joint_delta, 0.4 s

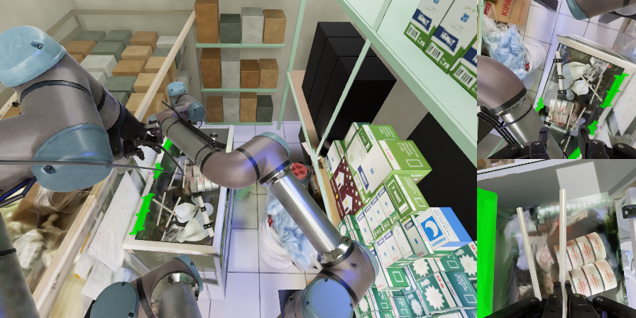R joints -50 -155 -31 -84 89 234, 756 203 48, 0 0 -100, -22 -98 0, 6. L joints -61 -47 -99 -108 73 11, 279 172 483, 37 -13 -92, -24 94 -24, 36. Camera -110 -31 894, 66 -2 -75, -2 -100 1

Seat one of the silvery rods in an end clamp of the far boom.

R488500501499501386494 L500500500500500500499
